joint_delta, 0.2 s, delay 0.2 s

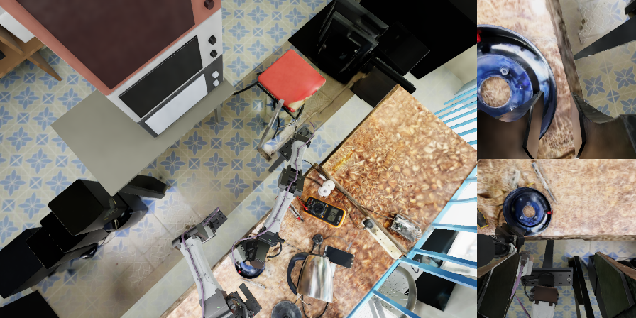R joints -11 85 109 -87 -5 -9, 273 -367 308, 46 0 -89, -1 -100 0, 87. L joints -66 146 124 -31 26 30, 191 -254 31, -19 -67 -72, -97 26 1, 31. Camera 22 -125 1271, -13 13 -98, 68 73 0

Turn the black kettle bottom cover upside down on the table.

L500500500502500500495
